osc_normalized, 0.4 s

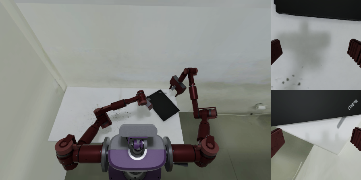R 618 -379 138, -4 13 -99, 90 44 2, 92. L 465 -106 144, 15 -24 -96, -79 -61 3, 92. Camera -138 21 1283, 56 -2 -83, -1 -100 1

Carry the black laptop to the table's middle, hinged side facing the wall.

[0.071, 0.006, -0.123, -0.009, 0.024, 0.153, -1.00, 0.036, -0.291, -0.115, -0.019, -0.022, -0.122, -1.00]
